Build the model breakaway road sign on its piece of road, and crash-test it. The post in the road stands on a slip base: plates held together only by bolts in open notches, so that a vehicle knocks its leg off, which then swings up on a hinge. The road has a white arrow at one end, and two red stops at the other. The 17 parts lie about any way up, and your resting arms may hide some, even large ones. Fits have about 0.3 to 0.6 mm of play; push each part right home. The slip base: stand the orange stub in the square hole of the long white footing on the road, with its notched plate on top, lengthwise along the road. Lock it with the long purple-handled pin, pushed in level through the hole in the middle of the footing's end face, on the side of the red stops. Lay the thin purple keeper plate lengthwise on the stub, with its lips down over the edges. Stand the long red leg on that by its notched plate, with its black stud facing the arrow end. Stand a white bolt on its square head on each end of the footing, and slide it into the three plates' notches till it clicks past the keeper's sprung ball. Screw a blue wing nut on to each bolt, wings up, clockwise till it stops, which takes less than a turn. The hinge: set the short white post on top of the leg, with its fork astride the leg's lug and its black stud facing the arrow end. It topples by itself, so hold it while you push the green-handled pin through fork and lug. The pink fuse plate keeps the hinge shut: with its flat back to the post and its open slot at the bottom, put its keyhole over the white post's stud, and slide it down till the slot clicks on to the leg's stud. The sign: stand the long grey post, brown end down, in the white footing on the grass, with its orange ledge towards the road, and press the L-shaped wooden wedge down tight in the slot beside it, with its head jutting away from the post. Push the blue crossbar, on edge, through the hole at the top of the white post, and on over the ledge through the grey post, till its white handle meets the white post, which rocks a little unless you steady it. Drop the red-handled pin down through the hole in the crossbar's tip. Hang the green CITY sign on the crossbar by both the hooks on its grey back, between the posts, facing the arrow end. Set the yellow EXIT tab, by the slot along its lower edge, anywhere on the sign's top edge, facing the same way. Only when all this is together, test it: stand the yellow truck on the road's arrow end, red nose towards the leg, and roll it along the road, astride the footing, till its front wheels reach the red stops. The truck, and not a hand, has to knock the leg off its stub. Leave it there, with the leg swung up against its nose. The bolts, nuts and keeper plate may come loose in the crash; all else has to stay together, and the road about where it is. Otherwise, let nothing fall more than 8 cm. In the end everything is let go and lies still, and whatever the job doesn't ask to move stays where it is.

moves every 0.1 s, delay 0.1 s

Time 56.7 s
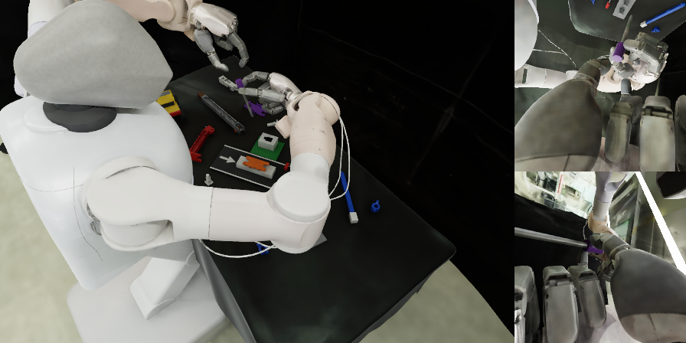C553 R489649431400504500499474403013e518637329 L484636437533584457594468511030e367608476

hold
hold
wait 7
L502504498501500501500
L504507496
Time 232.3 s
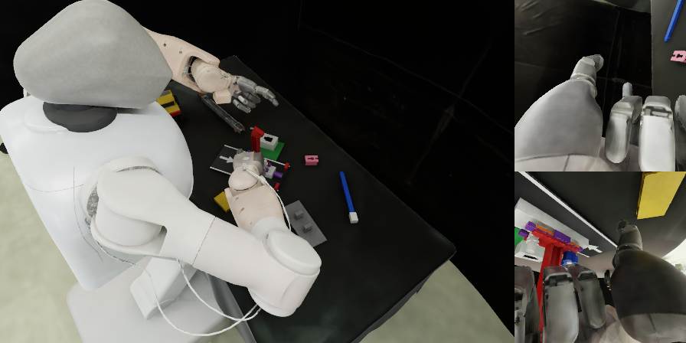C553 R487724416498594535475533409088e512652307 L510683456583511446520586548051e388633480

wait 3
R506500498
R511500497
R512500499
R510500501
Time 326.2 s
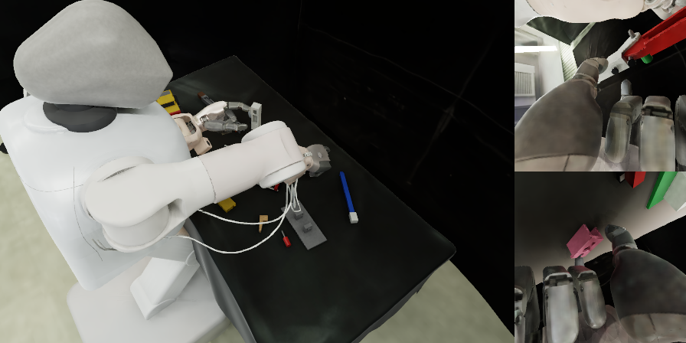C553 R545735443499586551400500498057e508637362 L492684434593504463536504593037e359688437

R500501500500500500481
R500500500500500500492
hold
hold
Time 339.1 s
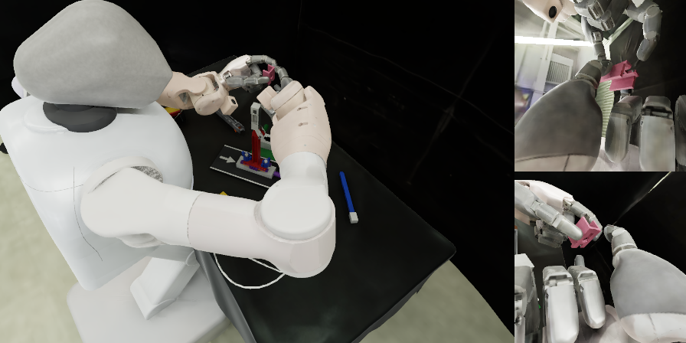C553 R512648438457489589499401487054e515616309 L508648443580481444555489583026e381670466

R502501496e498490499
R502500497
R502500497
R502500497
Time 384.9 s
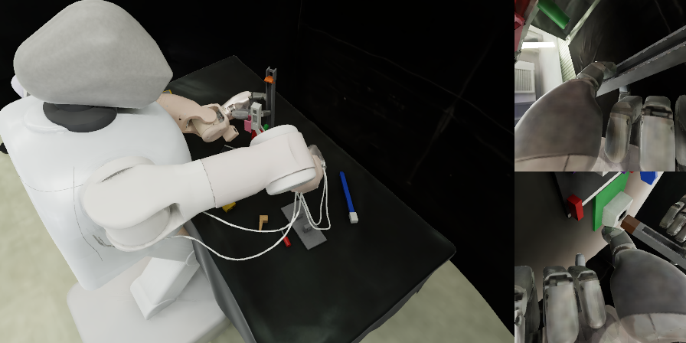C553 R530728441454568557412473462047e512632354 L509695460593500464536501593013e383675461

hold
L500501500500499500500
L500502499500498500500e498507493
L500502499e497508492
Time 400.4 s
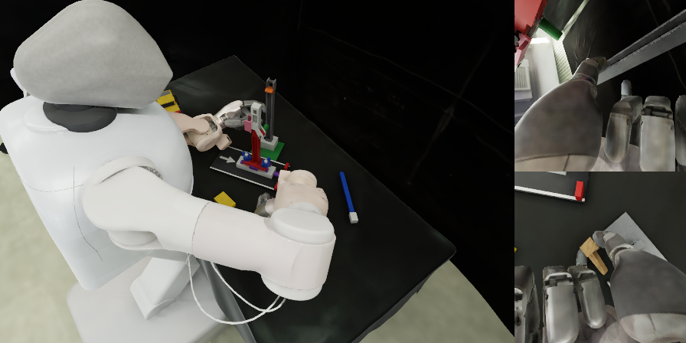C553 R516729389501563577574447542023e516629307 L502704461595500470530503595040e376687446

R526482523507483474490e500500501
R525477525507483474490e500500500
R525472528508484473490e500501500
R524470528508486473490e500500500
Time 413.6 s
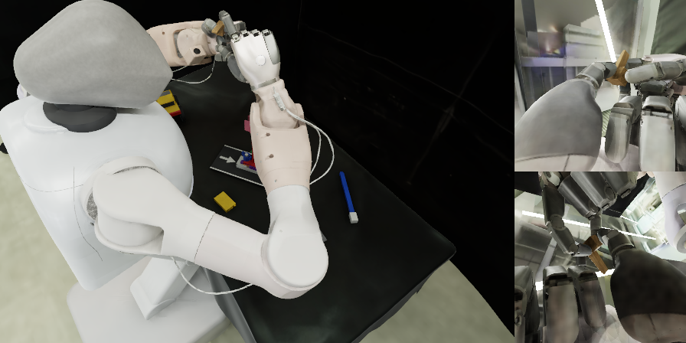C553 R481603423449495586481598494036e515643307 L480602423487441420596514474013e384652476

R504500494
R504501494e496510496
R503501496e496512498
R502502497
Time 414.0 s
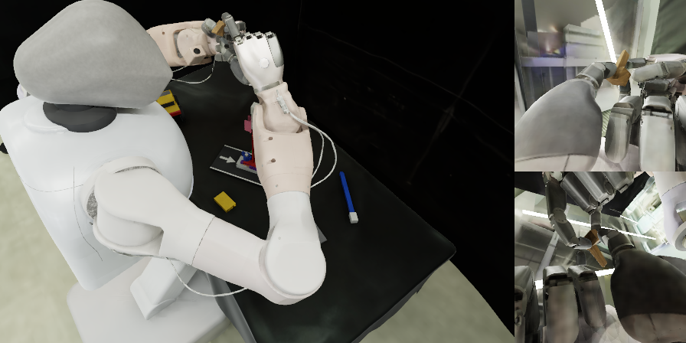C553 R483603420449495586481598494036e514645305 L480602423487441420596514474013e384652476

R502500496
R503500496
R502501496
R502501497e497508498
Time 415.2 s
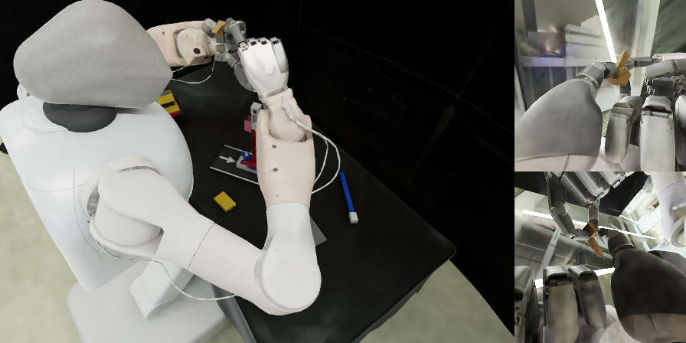C553 R485604416449495586481598494036e512648301 L480602423487441420596514474013e384652476

R502501498
R501501498
hold
hold
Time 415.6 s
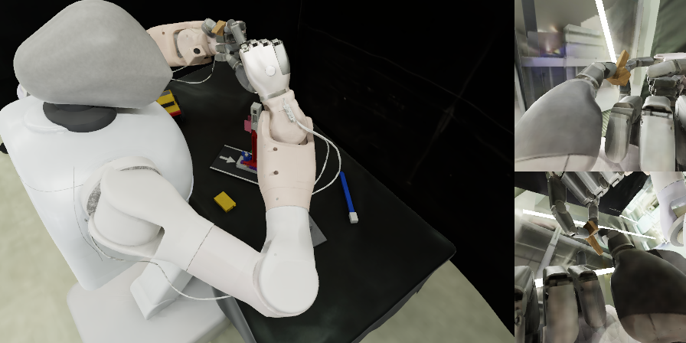C553 R486604415449495586481598494036e511650301 L480602423487441420596514474013e384652476

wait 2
L502501507e501500500
L504502521e501500500
L504502523e501500500
L502501511e501500500
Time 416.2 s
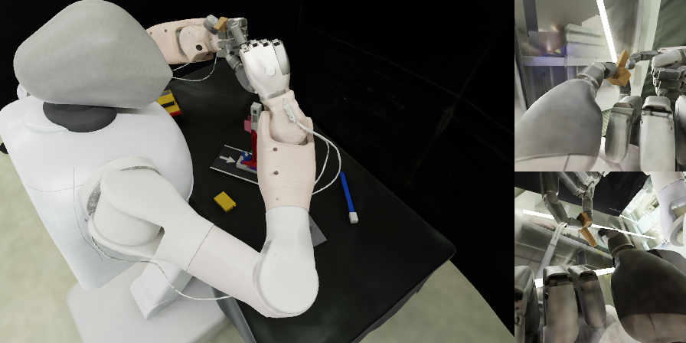C553 R486604415449495586481598494036e511650301 L481602428487441420596513474013e384652476

hold
hold
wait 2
L502503499501500501490e500499500
L508510499503497504490e498495502
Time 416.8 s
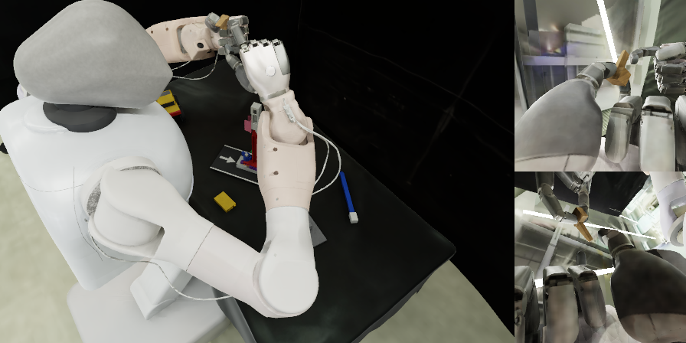C553 R486604415449495586481598494036e511650301 L482603430487441420596514474013e383652476

L516519501506493509490e494490504
L522529504509489513490e491487505
L526539510512485516490e488483505
L526548518514482518490e485480505
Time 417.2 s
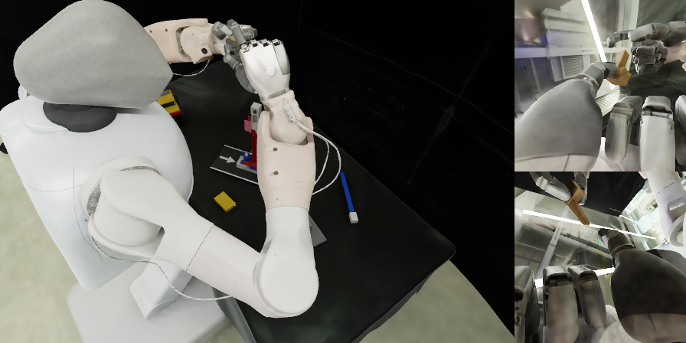C553 R486604415449495586481598494036e511650301 L489613431506449414594531489013e381647477

L523556529515479520490e482478505
L518561542516476522490e479477503
L510563556516473522490e477477502
L499564567516471521490e475478500
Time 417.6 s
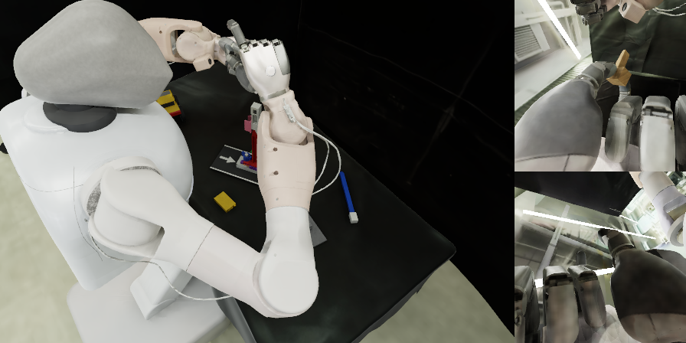C553 R486604415449495586481598494036e511650301 L498638446548478415577557528013e373638479

L487561576516469520490e474479497
L474557582514468519490e472481495
L462550584513468517490e472484493
L452543581512469516490e472487492
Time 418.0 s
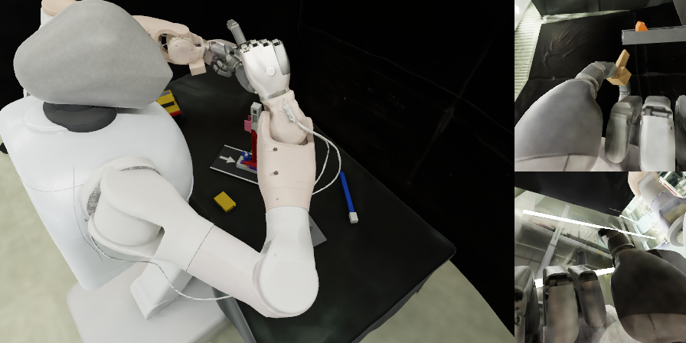C553 R486604415449495586481598494036e511650301 L491665479583514446535564569013e362630477

L446536574511470514490e473491490
L442530565509472512490e475493490
L443524554507476510490e478495490
L448519544506479508490e482497491
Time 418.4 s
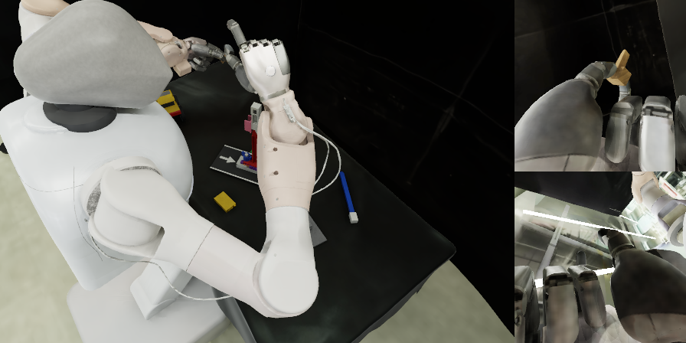C553 R486604415449495586481598494036e511650301 L467680509592537488488555583013e351626473

L456515533504483507490e485499492
L467510522503488505490e489500494
L480506512502493502490e494500496
L493502504501497501490e498499499
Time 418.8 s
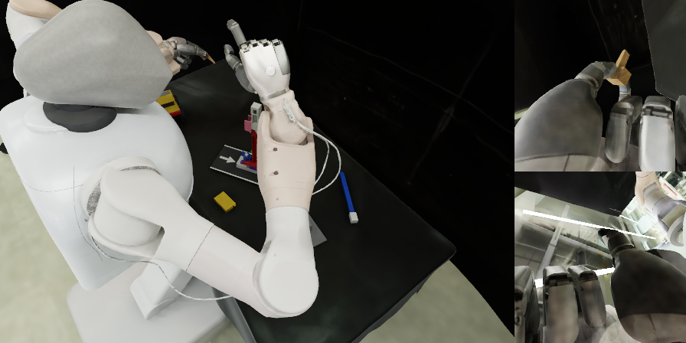C553 R486604415449495586481598494036e511650301 L451686522588546511465548581013e346625471

hold
hold
hold
hold
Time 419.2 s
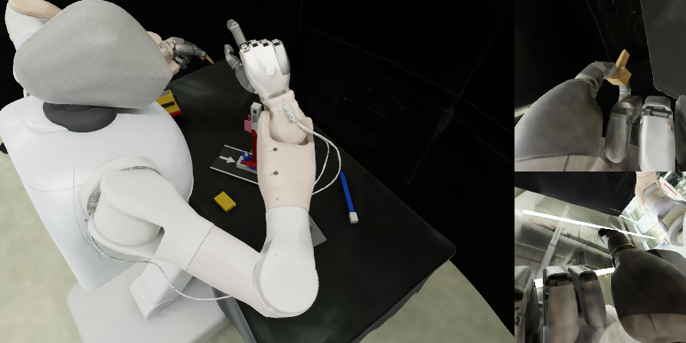C553 R486604415449495586481598494036e511650301 L450686522588546513464547580013e346625471

L503502498500501500490e502500501
L514507491501505503490e511500506
L528514482502509506490e523499512
L539520472503513508490e535498516
L546523464504516510490e544497517
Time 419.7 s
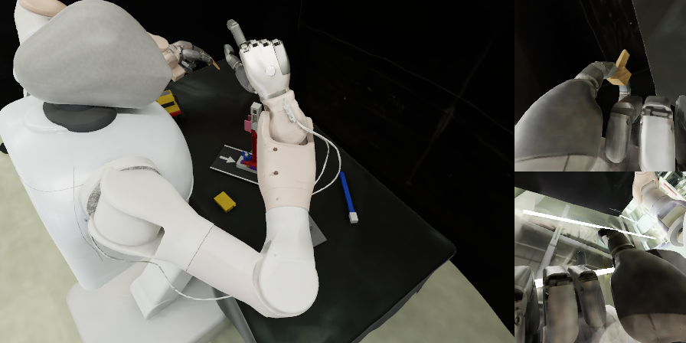C553 R486604415449495586481598494036e511650301 L458690517586551505469543585013e353625474

L551525457506519511490e553496516
L552528450508522512490e560495512
L550528446510523513490e565494507
L546527445511523513490e566494501
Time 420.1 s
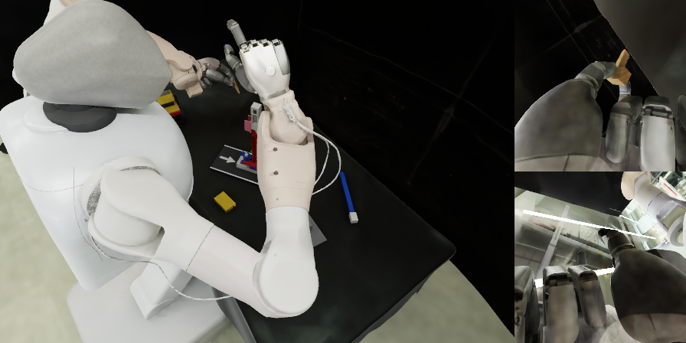C553 R486604415449495586481598494036e511650301 L479702498574566488489530595013e376623479

L542525445513523512490e565494494
L536522447514522510490e562494488
L530519452513520509490e556494484
L525516459513518507490e548495482
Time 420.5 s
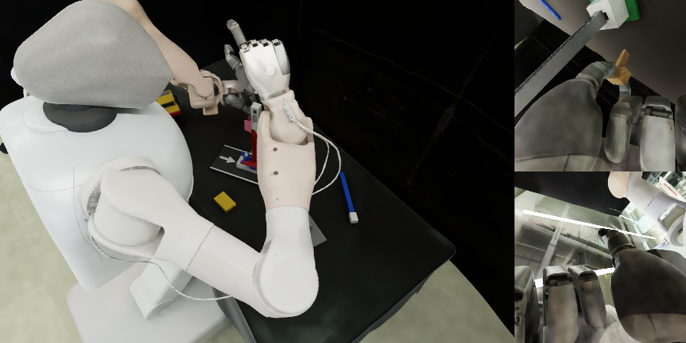C553 R486604415449495586481598494036e511650301 L496712475556580480517512598013e402621477

L520512466511516505490e539496482
L514508475508511504490e528496486
L508504486505506502490e516498491
L502501495502503501490e505499497
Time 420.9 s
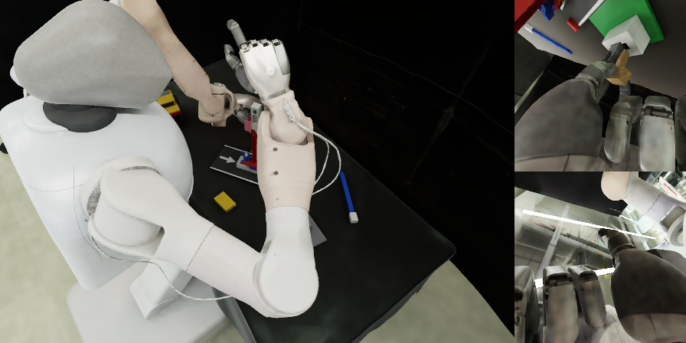C553 R486604415449495586481598494036e511650301 L503717462546587482536500593013e417619471

hold
hold
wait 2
L501502500
L501503500
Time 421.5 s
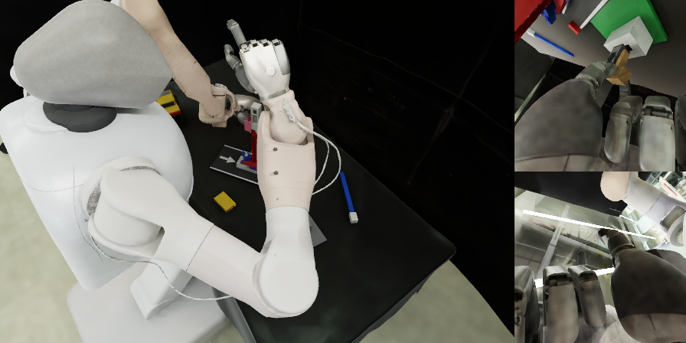C553 R486604415449495586481598494036e511650301 L504717462546587482538499593013e418619470

L502504500
L502504500
L501502499e506497496
Le505496496
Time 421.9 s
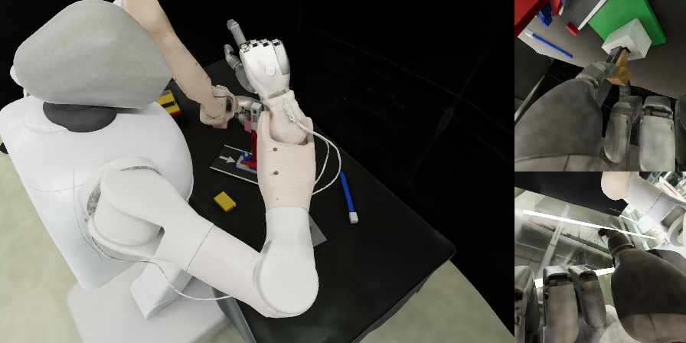C553 R486604415449495586481598494036e511650301 L504719462545587482537500593013e419620470

L501500499
L500502500
L500502500
L500502500
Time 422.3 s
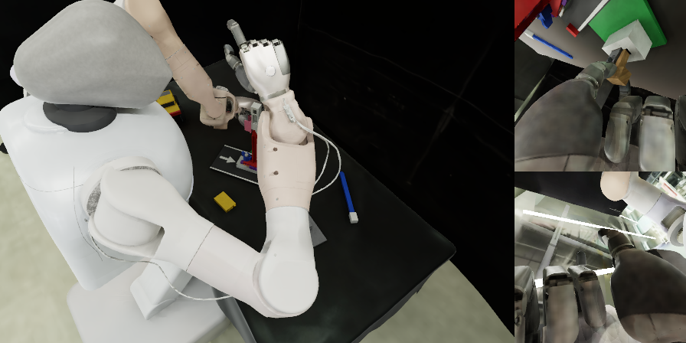C553 R486604415449495586481598494036e511650301 L504719462545587482538499593013e420620469

L501503500
L501503500e507498495
L500503499e507498495
L501504499
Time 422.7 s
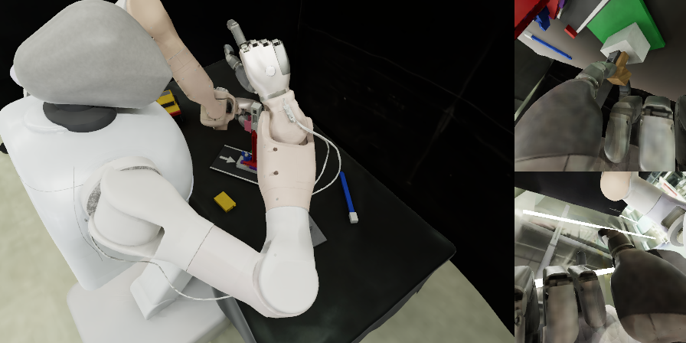C553 R486604415449495586481598494036e511650301 L504720462545587482538500593013e421620468

L500503500
L500503500
L501504500
L500503500
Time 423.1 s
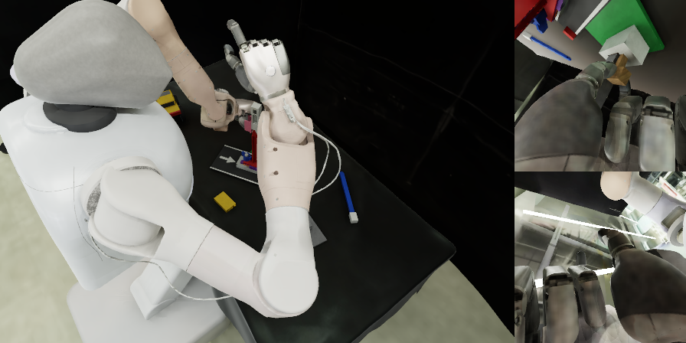C553 R486604415449495586481598494036e511650301 L504722462545587482538499593013e422621468

L500502500
L501503500
L500504500
L500504500
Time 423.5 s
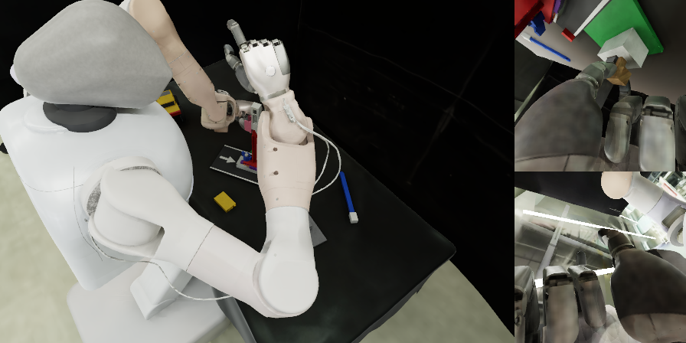C553 R486604415449495586481598494036e511650301 L504723462545587482538499593013e422622467

L500504500e505500496
L500504500e505499496
L500503500
L500503500
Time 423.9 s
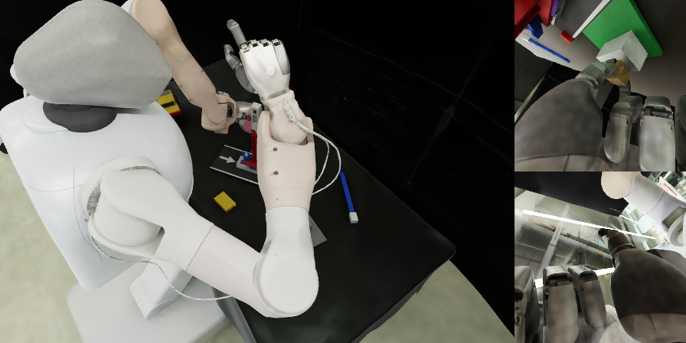C553 R486604415449495586481598494036e511650301 L504725462546587482538499593013e424623466

L500503500
L500503500
L500503500
L499504500
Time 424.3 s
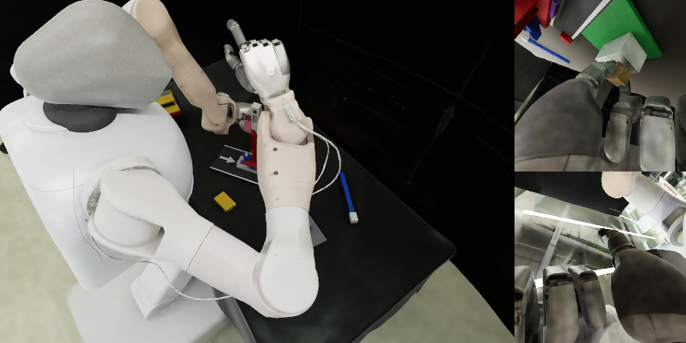C553 R486604415449495586481598494036e511650301 L505725462546587482538499593013e424623466

L500503500
L500503500
L500503500
L500502500
L500502500
L499502500
L499502500
L500502500
L500502500
L499502500
L499502500
L500502500
L500502500
L499502500499499500525
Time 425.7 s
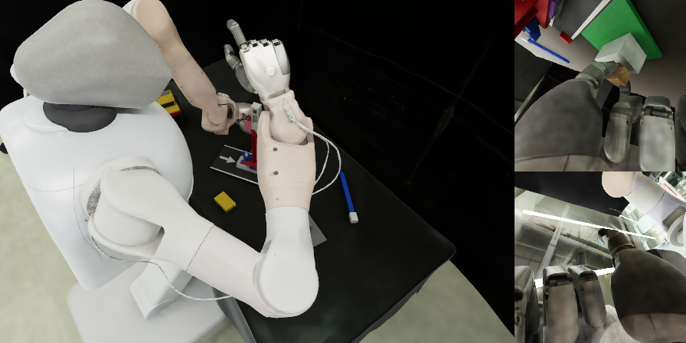C553 R486604415449495586481598494036e511650301 L504726462546587482538499593013e424624466

L500500500500500500525
L500500500500500500517
hold
hold
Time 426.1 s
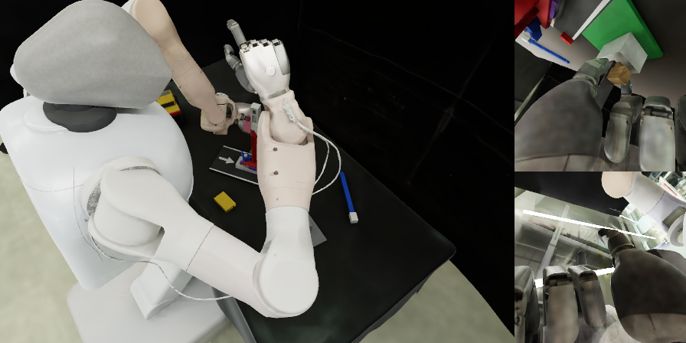C553 R486604415449495586481598494036e511650301 L504725462546587482537500593032e423623467

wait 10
L499498500
L498497501
L497493502
L495490502
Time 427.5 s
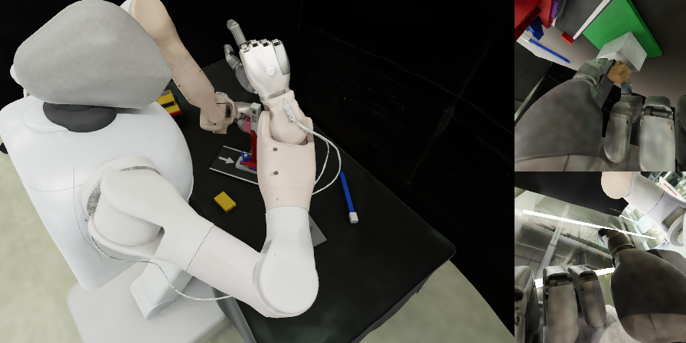C553 R486604415449495586481598494036e511650301 L503724462546587482537500593032e423622467

L494489503
L494489504
L496491503
L498496501
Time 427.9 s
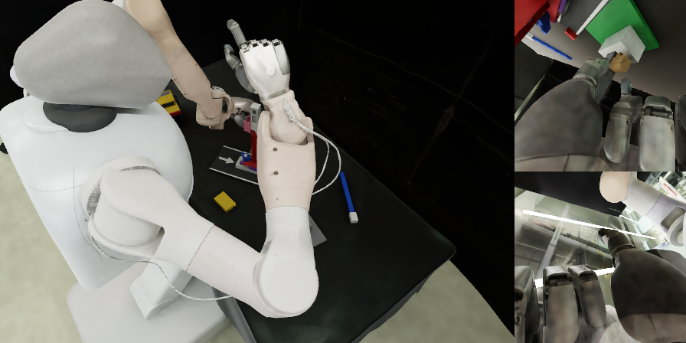C553 R486604415449495586481598494036e511650301 L501720463546587482537500593032e420618468

hold
hold
hold
R504502503499501501500e500501501
R514507510495503503500e500504502
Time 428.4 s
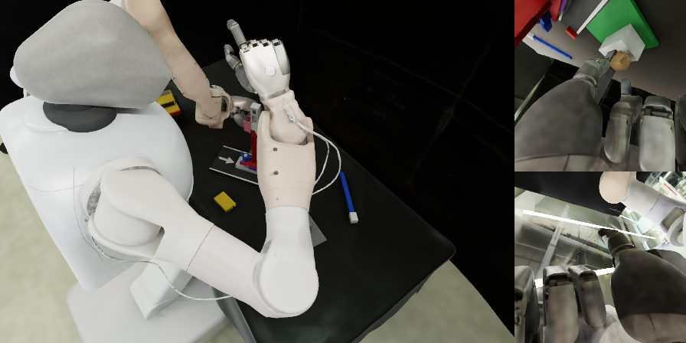C553 R486604415449495586481598494036e511650301 L500719463546587482537500593032e420617468

R529515518490507507500e499507503
R543525525485512510500e497510503
R555537528481515513500e496513504
R565549527478518516500e495515504
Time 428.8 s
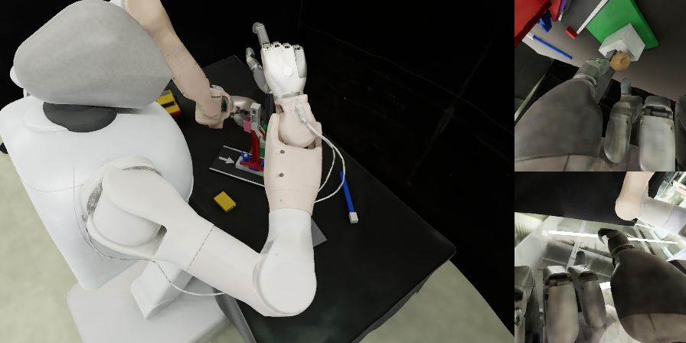C553 R501613424461507592467592480036e510653302 L500719463546587482537500593032e420617468

R574563523474522518500e494517504
R580577514472524519500e492519504
R582590502470526519500e491520504
R577600487469528519500e490520503
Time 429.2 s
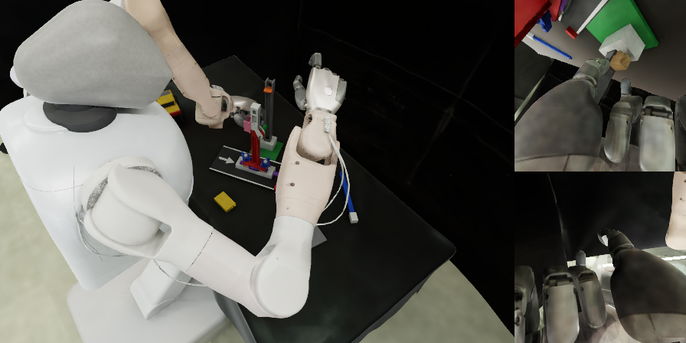C553 R535642432488538592435567464036e507661304 L500719463546587482537500593032e420617468

R570607471468528519500e488520502
R560608456468527519500e488519502
R547604445469526517500e488517501
R533594439470523515500e488516500
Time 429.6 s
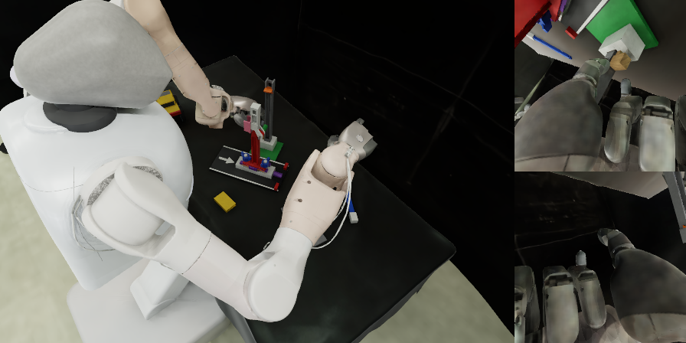C553 R564688417506577564407528475036e502669304 L500719463546587482537500593032e420617468

R520580439473519513500e489514500
R511563445478515510500e490511499
R505545457484511507500e493508499
R501525475491507504500e496505500
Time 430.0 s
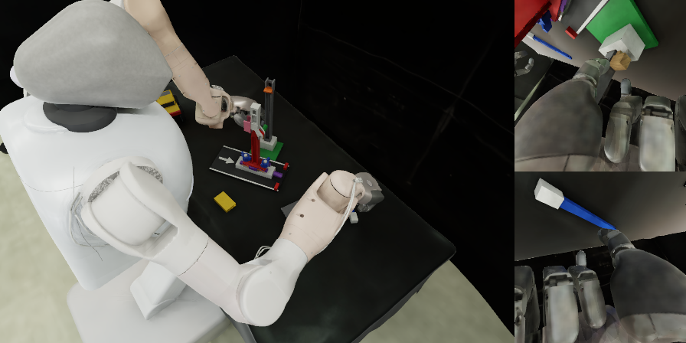C553 R572720393503595530400505494036e498674304 L500719463546587482537500593032e420617468

R500509491496503502500e498502500
R500501499
R501500500
hold
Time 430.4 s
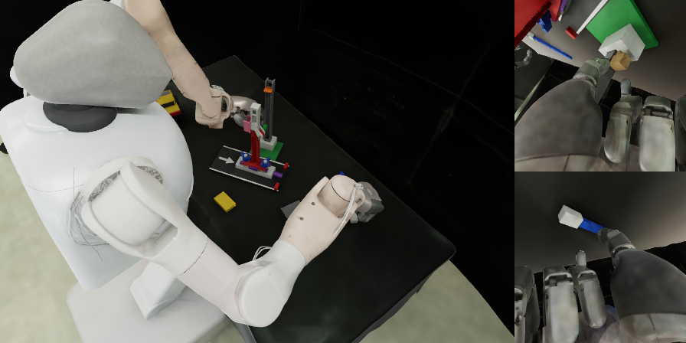C553 R572724388502597525400502498036e497675305 L500719463546587482537500593032e420617468

hold
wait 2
R500506502500500500492
R500511504500499500492
R499513505
